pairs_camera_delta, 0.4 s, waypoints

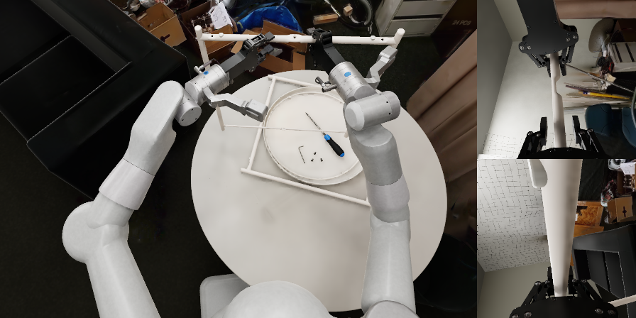R 176 -293 730, -32 -78 53, 5 54 84, 15. L 69 -275 730, 78 -59 18, 6 36 93, 34. Camera 1113, 0 -39 -92

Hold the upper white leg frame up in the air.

R: position x=+0 y=+0 z=+0 rotation rx=+0.0 ry=-0.1 rz=+0.0 grip=-15 | L: position x=+22 y=-21 z=+5 rotation rx=-1.3 ry=+2.8 rz=+3.7 grip=+1
